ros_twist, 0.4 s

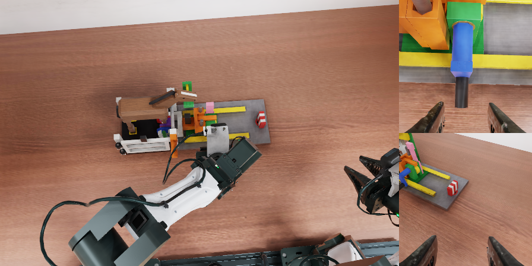R 191 -302 217, 79 42 -45, 47 -88 0, 39. L 291 -10 65, 58 -2 -81, 1 -100 3, 32. Camera 49 61 910, 33 -4 -94, -8 -100 1

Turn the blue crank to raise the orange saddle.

right_twist: {linear: {x: 0.000, y: 0.000, z: 0.000}, angular: {x: 0.00, y: 0.00, z: 0.00}}
right_gripper: {position: 0.040}
left_twist: {linear: {x: 0.019, y: 0.000, z: -0.034}, angular: {x: 0.01, y: 0.00, z: 0.00}}
left_gripper: {position: 0.031}
